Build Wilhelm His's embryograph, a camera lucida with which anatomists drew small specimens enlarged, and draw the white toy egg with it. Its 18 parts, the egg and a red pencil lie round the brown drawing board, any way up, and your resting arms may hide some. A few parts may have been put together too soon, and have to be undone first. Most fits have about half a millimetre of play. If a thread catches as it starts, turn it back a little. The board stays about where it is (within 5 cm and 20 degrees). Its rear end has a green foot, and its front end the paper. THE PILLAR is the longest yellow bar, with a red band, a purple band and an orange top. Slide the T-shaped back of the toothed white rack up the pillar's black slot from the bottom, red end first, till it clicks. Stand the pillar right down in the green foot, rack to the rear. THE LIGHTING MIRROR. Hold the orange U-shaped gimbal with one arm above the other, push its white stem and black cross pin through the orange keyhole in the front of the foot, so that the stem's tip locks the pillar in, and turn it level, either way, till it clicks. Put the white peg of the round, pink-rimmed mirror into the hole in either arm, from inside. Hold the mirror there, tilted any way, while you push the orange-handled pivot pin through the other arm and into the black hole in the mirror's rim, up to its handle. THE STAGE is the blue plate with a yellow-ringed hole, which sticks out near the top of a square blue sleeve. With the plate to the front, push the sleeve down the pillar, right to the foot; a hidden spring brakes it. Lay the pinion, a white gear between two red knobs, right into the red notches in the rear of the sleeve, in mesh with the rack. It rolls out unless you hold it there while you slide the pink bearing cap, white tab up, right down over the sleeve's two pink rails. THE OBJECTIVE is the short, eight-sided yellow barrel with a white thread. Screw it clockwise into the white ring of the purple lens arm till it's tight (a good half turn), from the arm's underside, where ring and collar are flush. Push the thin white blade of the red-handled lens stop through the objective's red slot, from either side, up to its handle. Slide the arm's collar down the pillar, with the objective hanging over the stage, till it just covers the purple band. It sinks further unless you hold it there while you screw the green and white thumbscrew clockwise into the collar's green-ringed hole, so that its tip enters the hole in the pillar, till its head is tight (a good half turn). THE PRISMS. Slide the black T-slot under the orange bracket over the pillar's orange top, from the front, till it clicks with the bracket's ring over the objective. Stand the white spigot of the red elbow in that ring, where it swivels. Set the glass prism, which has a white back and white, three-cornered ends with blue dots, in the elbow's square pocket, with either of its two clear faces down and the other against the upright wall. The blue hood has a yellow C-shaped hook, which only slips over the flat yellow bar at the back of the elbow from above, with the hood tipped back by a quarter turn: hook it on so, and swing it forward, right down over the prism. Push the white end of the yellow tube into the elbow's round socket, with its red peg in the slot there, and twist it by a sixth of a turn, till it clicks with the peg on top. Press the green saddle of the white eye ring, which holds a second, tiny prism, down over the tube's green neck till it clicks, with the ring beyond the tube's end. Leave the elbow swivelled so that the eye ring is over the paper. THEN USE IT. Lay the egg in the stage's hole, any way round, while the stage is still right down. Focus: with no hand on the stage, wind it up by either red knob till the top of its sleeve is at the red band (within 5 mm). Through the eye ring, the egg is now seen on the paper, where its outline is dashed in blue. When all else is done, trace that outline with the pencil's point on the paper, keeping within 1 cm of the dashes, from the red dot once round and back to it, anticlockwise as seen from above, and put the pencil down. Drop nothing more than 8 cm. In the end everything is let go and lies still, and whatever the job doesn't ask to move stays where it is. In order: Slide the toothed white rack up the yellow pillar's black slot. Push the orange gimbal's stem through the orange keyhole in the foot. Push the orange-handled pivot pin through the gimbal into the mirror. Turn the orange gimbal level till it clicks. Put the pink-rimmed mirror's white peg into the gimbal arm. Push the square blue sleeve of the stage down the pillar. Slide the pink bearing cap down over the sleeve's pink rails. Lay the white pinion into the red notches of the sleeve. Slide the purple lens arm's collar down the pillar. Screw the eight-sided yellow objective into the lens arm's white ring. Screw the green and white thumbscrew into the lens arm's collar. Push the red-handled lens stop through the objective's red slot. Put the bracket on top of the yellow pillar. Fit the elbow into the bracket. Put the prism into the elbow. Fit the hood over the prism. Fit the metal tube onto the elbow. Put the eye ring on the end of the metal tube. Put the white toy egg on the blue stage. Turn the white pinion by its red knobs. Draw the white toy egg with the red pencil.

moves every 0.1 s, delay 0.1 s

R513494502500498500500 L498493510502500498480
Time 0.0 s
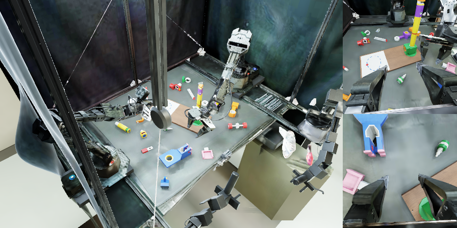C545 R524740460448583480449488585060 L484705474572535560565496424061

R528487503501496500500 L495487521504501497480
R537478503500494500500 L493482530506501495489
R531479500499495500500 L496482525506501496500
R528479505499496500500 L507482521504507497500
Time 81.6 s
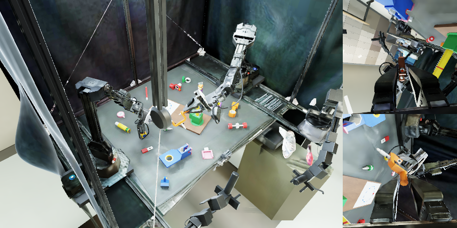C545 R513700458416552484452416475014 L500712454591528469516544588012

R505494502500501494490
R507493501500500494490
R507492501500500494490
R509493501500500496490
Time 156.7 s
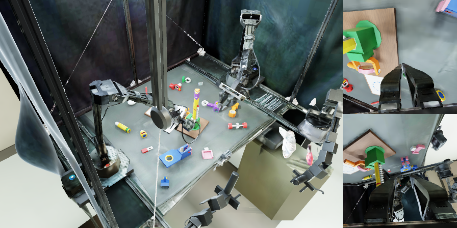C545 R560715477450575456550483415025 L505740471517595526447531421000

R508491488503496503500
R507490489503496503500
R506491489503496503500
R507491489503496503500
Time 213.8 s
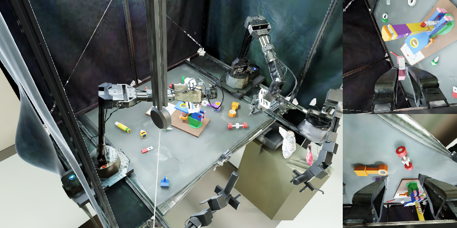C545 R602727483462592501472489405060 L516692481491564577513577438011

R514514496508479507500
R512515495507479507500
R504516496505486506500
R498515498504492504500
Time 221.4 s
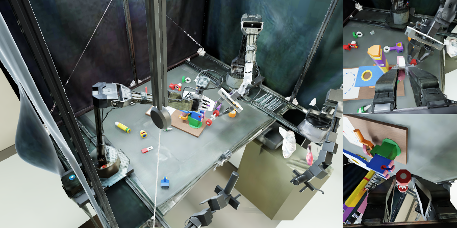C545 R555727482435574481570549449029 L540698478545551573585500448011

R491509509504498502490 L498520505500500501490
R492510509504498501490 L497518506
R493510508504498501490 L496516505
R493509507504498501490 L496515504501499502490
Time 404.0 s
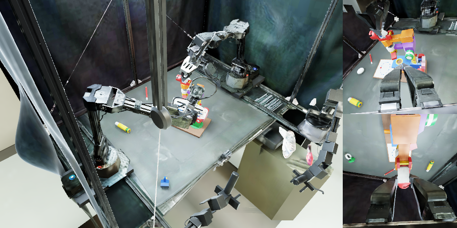C545 R515681496478597514449500414022 L520685463514534593593526476000

R501503498
R501503498
R501504498
R501504498
R501505498
R500504498
R501503498
R501504498
R501504498
R501504498
R501504498
R501504498
R500501499500500500514
R500499501500500500513
R501500502500500499510
R502496502
R506485500500500500500
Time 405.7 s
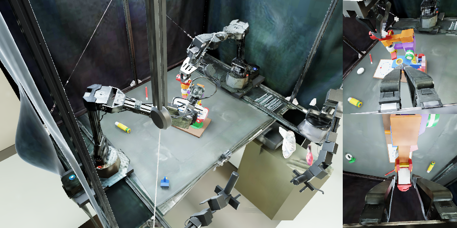C545 R515683496479597515449502414033 L520685463514534593593526476000

R509473498500499500500
R507465495
R505462492498499502500
R503472494498499502500
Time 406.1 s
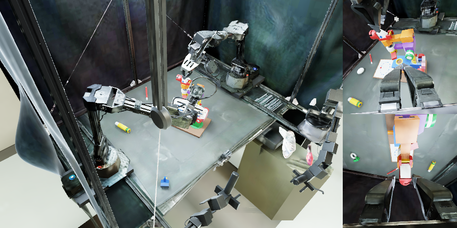C545 R517677496480597516448504415033 L520685463514534593593526476000

R502482497498498502500
R502489498498498502500
R501491499498498502500
R501491499498499502500
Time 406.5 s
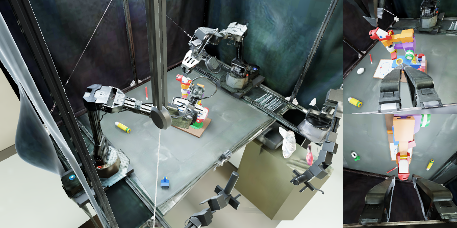C545 R517673495480597516448503415033 L520685463514534593593526476000

R501491499
R501492499
R501493500
R501495500
R501496500
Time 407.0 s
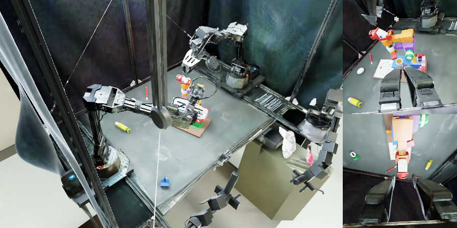C545 R517672495479597515448502414033 L520685463514534593593526476000

R501497501
hold
hold
hold
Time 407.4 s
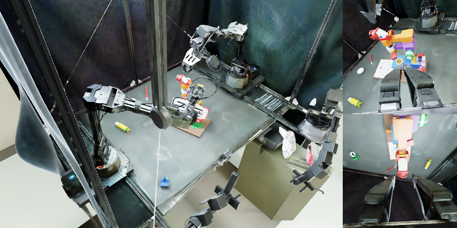C545 R517671495478597514448501414033 L520685463514534593593526476000

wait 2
R498498500500500497510
R495496499500500493510
R495500499500500493506
R495504502501501496500
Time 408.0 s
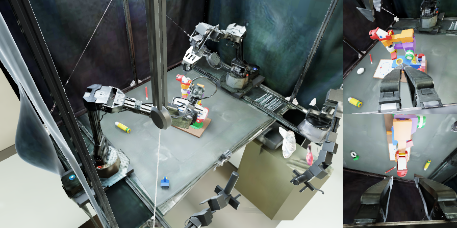C545 R518669494482597513449502414042 L520685463514534593593526476000

R496504501
R496505500
R496506500
R496506500
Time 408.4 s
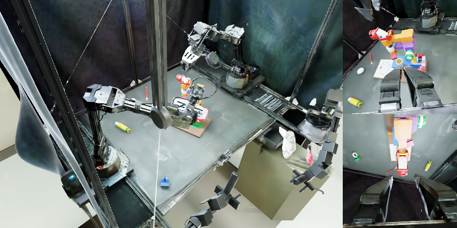C545 R517668495483598513449503414043 L520685463514534593593526476000

R497504500
R498502501
hold
hold
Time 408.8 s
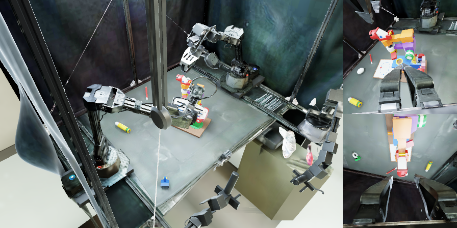C545 R516669495484598514449504414043 L520685463514534593593526476000

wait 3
R497509500499500500500
R494516500
R495511502
R499506503
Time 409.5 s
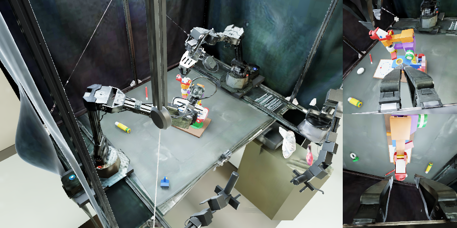C545 R515674494485598514450504414043 L520685463514534593593526476000

R502505504
R501505504
R500505503
R500504503
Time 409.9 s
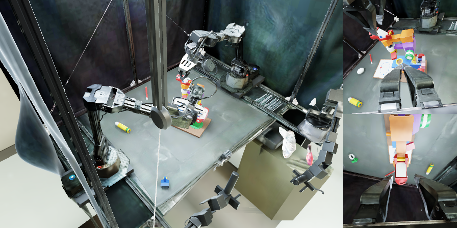C545 R514678495485598514450504414043 L520685463514534593593526476000

R500504503
R500502503
R500502503
R501502503
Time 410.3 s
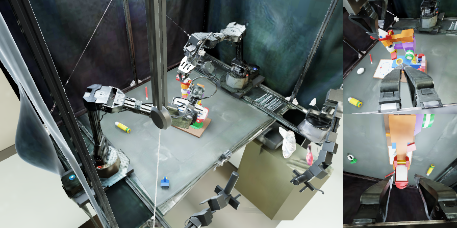C545 R514681495485598514450504414043 L520685463514534593593526476000

R502502503
R502499503
R502497502
R501496502
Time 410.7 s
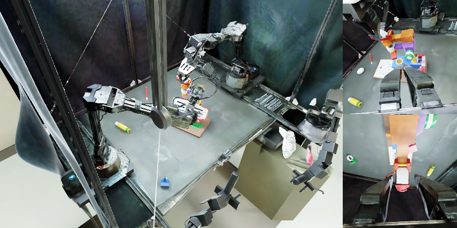C545 R514683496485598514450504414043 L520685463514534593593526476000

R501495502
R501495502
R501494501
R500496501
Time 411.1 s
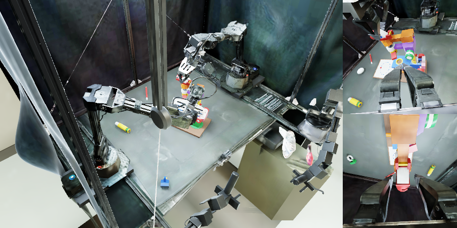C545 R514682496484598513449504414043 L520685463514534593593526476000

R500498501
hold
hold
hold
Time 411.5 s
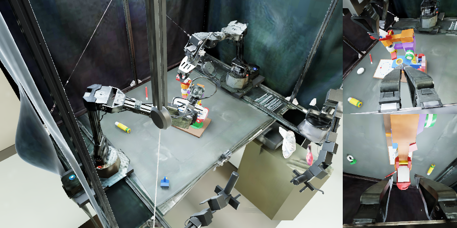C545 R514682496484598513449503414043 L520685463514534593593526476000

hold
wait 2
R500500500501500499460
R500500500501500499460
R499500499500500500472
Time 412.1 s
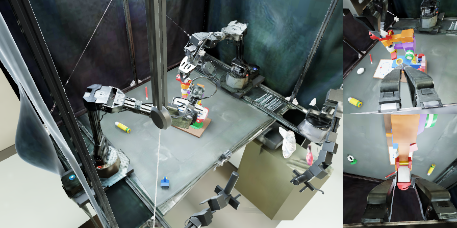C545 R515682497484598513449504414027 L520685463514534593593526476000

R498501498500500500475
R498500498500500500475
R499500499500500500475
hold
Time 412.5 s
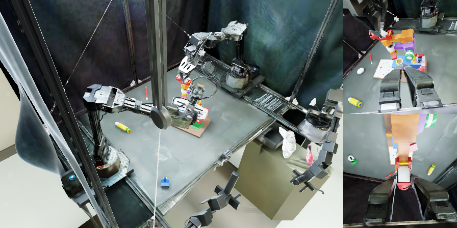C545 R514682496484598513449504414026 L520685463514534593593526476000

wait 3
R502498498500499501490
R503495497500499502490
R503494497
R504491498500499503490
R504493498
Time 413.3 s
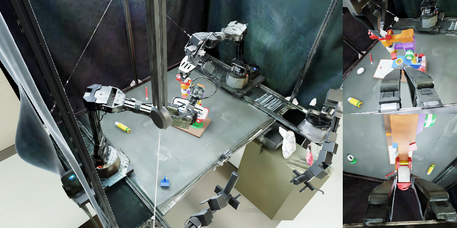C545 R514681496483598514449503414026 L520685463514534593593526476000

R504494498
R503494499
R504494499
R504494499
R503494499
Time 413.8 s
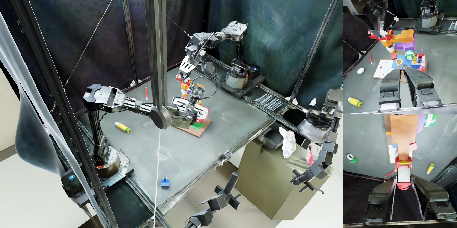C545 R514681496482597514449503414026 L520685463514534593593526476000

R503496500
R502498500
hold
hold
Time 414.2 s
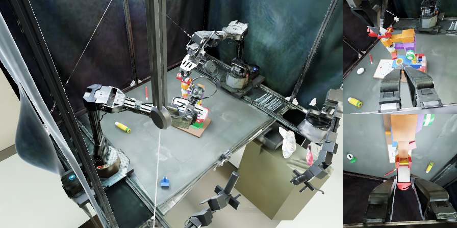C545 R515679496481597513449502414026 L520685463514534593593526476000

hold
hold
hold
hold
hold
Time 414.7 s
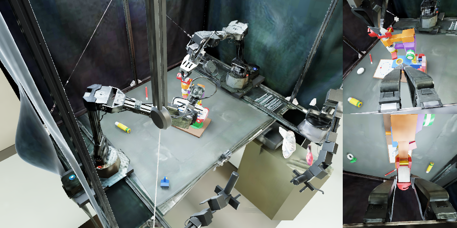C545 R515679496481597514449502414026 L520685463514534593593526476000

hold
R501500498501499502490
R503500496502497503490
R502502498502497503490
R500503500
R498505500
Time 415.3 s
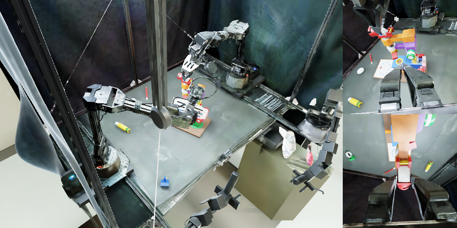C545 R516679495478596514451502413026 L520685463514534593593526476000

R497506501
R497507501
R498508501
R499509501
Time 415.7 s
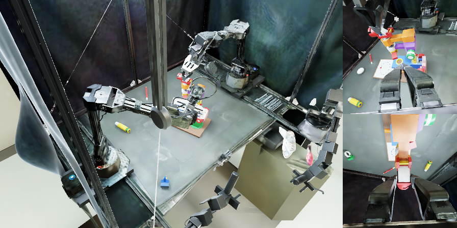C545 R515679496476596514451501413026 L520685463514534593593526476000

R499510501
R499510501
R499509500
R499509499502501497490
